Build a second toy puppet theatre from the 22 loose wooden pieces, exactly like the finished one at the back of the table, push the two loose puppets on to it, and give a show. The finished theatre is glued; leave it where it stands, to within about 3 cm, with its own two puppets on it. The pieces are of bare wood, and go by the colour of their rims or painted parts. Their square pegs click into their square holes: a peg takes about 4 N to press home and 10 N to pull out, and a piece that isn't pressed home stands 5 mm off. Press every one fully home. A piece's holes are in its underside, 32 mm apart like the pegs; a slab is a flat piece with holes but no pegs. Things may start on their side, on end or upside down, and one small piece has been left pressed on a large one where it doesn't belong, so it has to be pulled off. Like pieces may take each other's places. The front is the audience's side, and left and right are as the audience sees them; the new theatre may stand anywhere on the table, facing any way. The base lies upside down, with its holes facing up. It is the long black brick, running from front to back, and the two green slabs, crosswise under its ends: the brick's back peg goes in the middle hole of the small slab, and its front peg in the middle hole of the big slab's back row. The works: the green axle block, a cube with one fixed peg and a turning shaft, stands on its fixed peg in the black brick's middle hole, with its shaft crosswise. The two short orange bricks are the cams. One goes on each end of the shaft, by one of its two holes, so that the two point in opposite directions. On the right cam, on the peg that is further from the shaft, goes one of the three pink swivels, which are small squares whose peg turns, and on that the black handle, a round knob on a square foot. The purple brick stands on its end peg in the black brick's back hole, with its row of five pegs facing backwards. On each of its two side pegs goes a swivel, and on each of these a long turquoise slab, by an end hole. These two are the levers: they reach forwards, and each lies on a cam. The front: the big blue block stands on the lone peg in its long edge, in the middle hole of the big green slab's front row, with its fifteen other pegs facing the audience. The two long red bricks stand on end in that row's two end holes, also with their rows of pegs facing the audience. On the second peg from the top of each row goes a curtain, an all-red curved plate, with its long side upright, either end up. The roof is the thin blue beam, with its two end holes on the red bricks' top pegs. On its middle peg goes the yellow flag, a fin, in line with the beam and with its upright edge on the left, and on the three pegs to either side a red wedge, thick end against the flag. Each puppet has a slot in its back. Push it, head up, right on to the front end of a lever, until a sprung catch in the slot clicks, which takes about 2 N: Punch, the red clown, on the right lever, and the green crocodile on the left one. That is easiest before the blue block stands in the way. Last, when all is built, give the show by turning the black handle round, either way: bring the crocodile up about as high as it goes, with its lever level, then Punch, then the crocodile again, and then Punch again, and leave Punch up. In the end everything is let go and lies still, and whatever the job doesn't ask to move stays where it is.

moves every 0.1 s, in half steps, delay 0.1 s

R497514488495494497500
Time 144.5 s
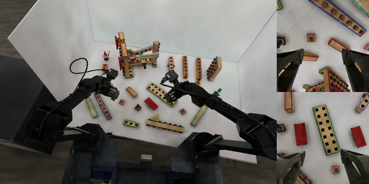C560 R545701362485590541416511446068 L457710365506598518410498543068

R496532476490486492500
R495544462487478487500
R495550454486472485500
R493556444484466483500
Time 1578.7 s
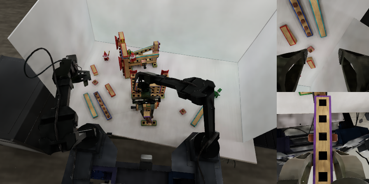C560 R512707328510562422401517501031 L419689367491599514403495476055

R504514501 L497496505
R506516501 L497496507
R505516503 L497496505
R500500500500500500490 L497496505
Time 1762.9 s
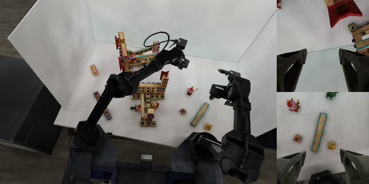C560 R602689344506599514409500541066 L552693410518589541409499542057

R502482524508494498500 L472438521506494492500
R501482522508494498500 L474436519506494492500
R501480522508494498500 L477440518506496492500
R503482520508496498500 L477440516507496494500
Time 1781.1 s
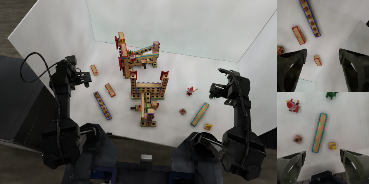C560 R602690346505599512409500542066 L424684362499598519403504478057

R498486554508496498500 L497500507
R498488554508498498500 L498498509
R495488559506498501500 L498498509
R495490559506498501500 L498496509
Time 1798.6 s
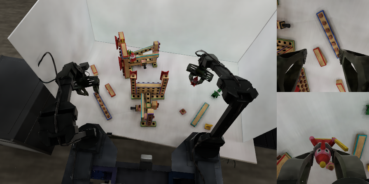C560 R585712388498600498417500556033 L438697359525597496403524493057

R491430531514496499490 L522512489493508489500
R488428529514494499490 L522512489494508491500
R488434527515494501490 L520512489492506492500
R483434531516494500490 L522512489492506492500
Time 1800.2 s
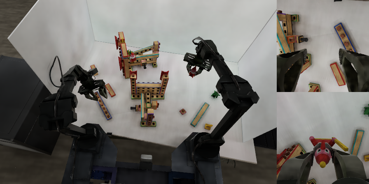C560 R577693392500600499415500552033 L450703355543588480410544499057

R459442528514490499490 L524508486493508487500
R459440528516490500490 L524506486493506489500
R465446525515492501490 L522506487494506491500
R462452523515492501490 L521506485493506489500
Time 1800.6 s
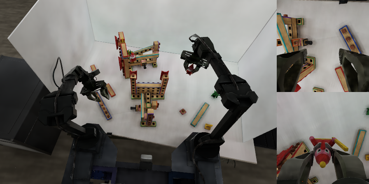C560 R572689393501600501414501550033 L453704354548585476413549499057

R459456526515492501490 L522506487493506489500
R453454525515490501490 L523506484493506487500
R450458524513490501490 L524506486493506487500
R450462524513490501490 L523506484493506487500
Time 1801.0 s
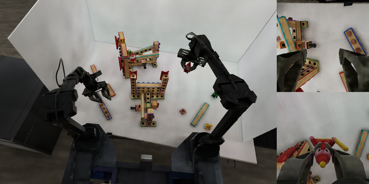C560 R567686394502600502413500549033 L455706353552581473416554499057

R454464525513492501490 L525504484493506487500
R452466524513492501490 L525504484495506487500
R456466523513492501490 L521502485495506489500
R457468520513490501490 L520502487493504489500
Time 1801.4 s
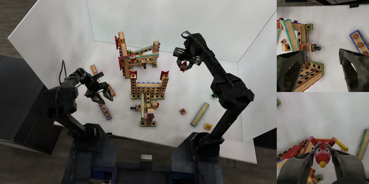C560 R562685395502600503412500547033 L458706352556577469419559499057

R456466523513492501490 L523502484493504489500
R454464523513492501490 L523502484495504487500
R449466518511490504490 L523504484495506487500
R449464520513490503490 L524504486495504487500
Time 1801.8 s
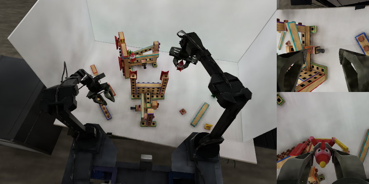C560 R557684396503600504411501545033 L461707351560572467423564499057

R451468518513492501490 L525502484493504487500
R449464518513490503490 L525500484493506487500
R453464519513490503490 L521500485493504487500
R455466517513492503490 L521500485495504487500
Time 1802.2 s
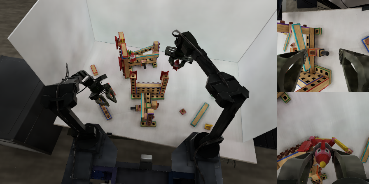C560 R551683396503600506410501543033 L464708350564567464427568497057

R452466515513492503490 L521500485495504487500
R450466516513492503490 L522500487495502487500
R450468514513492503490 L522500487495502487500
R450464514513490503490 L523500482493502487500
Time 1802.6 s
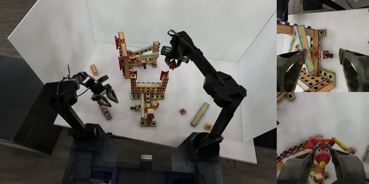C560 R546682396504600507409500541033 L467708349568562462432573496057

R447466512513490503490 L523498484494504485500
R447466512513490503490 L523500482492504485500
R451466511514492505490 L519498485495504489500
R451466511514492505490 L519498485495502487500
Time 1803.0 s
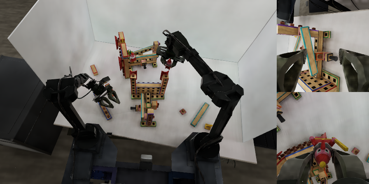C560 R540682396504600508408500539033 L469709348572557460436577494057

R451468509512492506490 L522498487495502487500
R449468510514492505490 L522498487495500487500
R447466508514492505490 L521496485495502487500
R447466508514490505490 L521496485494502485500
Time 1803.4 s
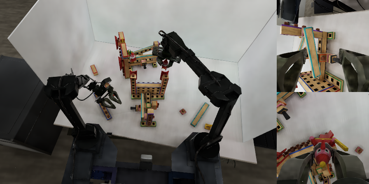C560 R535681396504599510408500538033 L472709347576551459441581492057

R447466508514490505490 L524496486494500485500
R446466506514490505490 L522496487495500487500
R450468507512492506490 L520496487497502486500
R448466506512492506490 L520496487495500487500
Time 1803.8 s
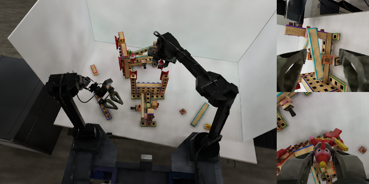C560 R529681395504599511407499536033 L475709347579545459447584490057

R450468506512492506490 L520498487495500487500
R448470504512490506490 L518496488495498487500
R445468501512490507490 L520494487495500487500
R447468502514492507490 L520494487497500486500
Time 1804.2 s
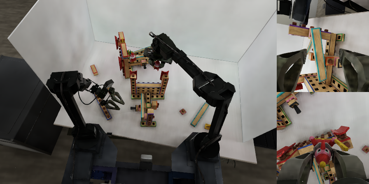C560 R524681394503599512406499534033 L477710346583539459452587487057

R447466502514492507490 L520496487497500486500
R445470501514490505490 L520496487497498486500
R449468504512492506490 L520494487495498487500
R451474503512492507490 L520496487495498487500
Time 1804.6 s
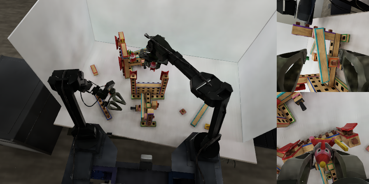C560 R518682393503599514405499532033 L480710346586533460458590485057

R456484504512492507490 L520496489495498487500
R458490504512492507490 L518496490496498484500
R459498499510492506490 L518496490497496486500
R456500498510492506490 L518494490497496486500
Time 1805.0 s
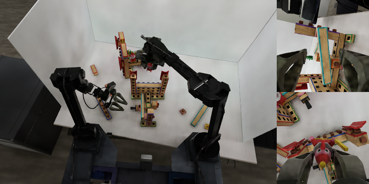C560 R514683393502599516405497531033 L482710346589527462465592482057

R460500497509492504490 L520494487495496487500
R458498495509492504490 L520496489495496487500
R467492498507494504490 L514494491497498488500
R473496500508494506490 L514494489495498489500
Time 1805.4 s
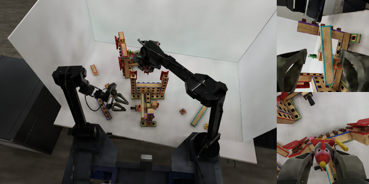C560 R510688391502599517405497530033 L485711346591521465471594480057

R481500505508494506490 L514496491497496488500
R482506504508494506490 L516498490495494489500
R480508503508494506490 L517496492497494488500
R480510503508496506490 L516496490497494488500
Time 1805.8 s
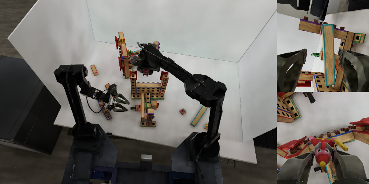C560 R510692391502599517404497529033 L486711347593516468476594477057

R482510504507496504490 L516496490495494489500
R480510503507494504490 L514494491495494489500
R481502505508494506490 L514496489496494491500
R480494494508494506490 L517500492497490488500
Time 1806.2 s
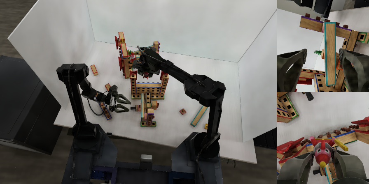C560 R510698390502599517405497530033 L488712347595511472482595475057

R480492484508494506490 L519504494497486486500
R477488479510494506490 L521506495494484485500
R477480481510494508490 L519506495495484487500
R475466489512494509490 L519508494495484489500
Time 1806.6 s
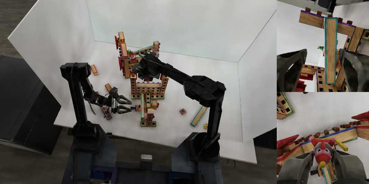C560 R511704387503599516405498530033 L491714348598504481491596472057

R476460504511494510490 L515508494496484493500
R475458508510494508490 L515508494495486495500
R477458507510494508490 L513506493497488495500
R475458508510494508490 L512506491497488495500
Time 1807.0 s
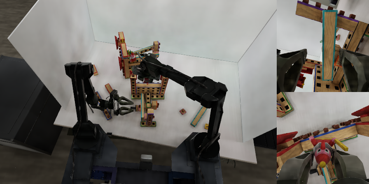C560 R511704385503599516405498530033 L493718350600501491497595470057

R475458508510494508490 L510504491497490495500
R475460508510494508490 L508498492497494495500
R475460508510494508490 L510496489
R476460510510494508490 L512492489
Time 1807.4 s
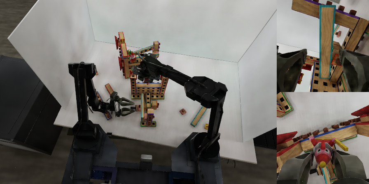C560 R511704385503599516405498530033 L495720350600499497500595469057

R475458508511494510490 L515492486500500498500
R475460508511494510490 L513492487
R476460510510494508490 L513492487
R475458508510494508490 L513492487
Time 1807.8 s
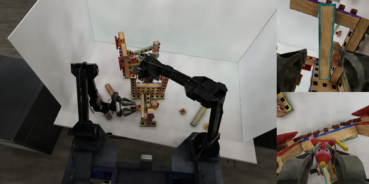C560 R511704385503599516405498530033 L497720350600499498500595469057

R475458508510494508490 L515492484500500498500
R475462508510494508490 L513492487
R473458508511494510490 L514490489
R477462507510494508490 L513492487
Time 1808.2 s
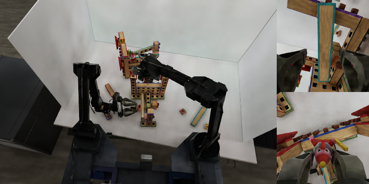C560 R511704385503599516405498530033 L499721350600500499500595469057

R475458508510494508490 L513492487
R474458510511494510490 L511490487499500496500
R475458508510494508490 L506492488
R475462508510494508490 L503490487
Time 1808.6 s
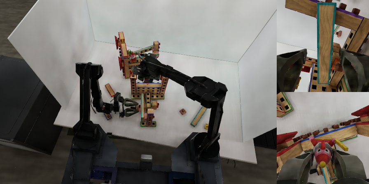C560 R511704385503599516405498530033 L500721350600499499500595468057

R478460509510494508490 L502490489
R478460509510494508490 L501490487
R476460510510494508490 L502490489
R475460508510494508490 L501490487
R476458510510494508490 L501490487
R475460508510494508490 L502490489
R473460508511494510490 L501492487
R476460510510494508490 L501490487
R476458510510494508490 L501490487
R476458510510494508490 L501488487
R474460510511494510490 L502490489
R476460510510494508490 L502490489
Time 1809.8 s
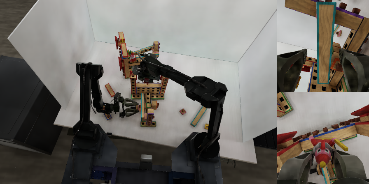C560 R511704385503599516405498530033 L500721350600499500501595468057

R474458510511494510490 L501490487
R475462508510494508490 L501488487
R476458510511494510490 L502488489
R474458510511494510490 L502488489
R473458508510494508490 L501490487
R476460510510494508490 L502488489
R476460510510494508490 L503488487
R475460508510494508490 L503488487
R474458510512494509490 L501490487
R475460508510494508490 L501490487
R475462508510494508490 L502488489
R475460508510494508490 L501490487
R474458510511494510490 L502488489
R473458508511494510490 L507492488502502500500
R473458508510494508490 L514496489504504499500
R475460508510494508490 L518496490506504499500
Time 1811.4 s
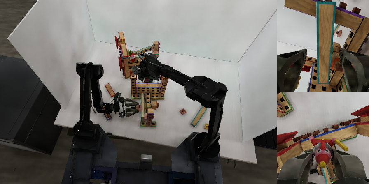C560 R511704385503599516405498530033 L501721350600499500501595468057

R475460508510494508490 L516498490506504499500
R476460510510494508490 L511496495506502499500
R473458508511494510490 L511494495
R476458510511494510490 L513492495
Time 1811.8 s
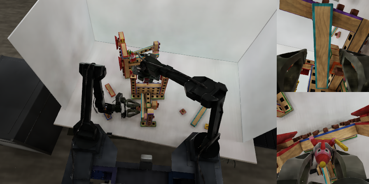C560 R511704385503599516405498530033 L503722349600500498500595470057

R476462510510494508490 L513490495
R475458508510494508490 L513490495
R475458508510494508490 L514488497
R478460509510494508490 L514488497
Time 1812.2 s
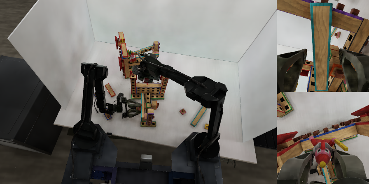C560 R511704385503599516405498530033 L505722349600501499499595470057

R476460510510494508490 L516488496
R476458510510494508490 L514486497
R476460510510494508490 L512486497
R476458510510494508490 L512486497
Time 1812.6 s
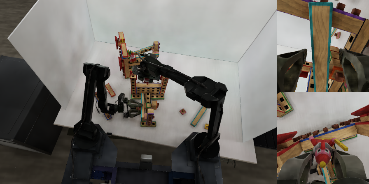C560 R511704385503599516405498530033 L507722349600501498499595470057

R476458510511494510490 L512484497
R476460510511494510490 L514486497
R478460509510494508490 L512484497
R476460510510492508490 L508484498
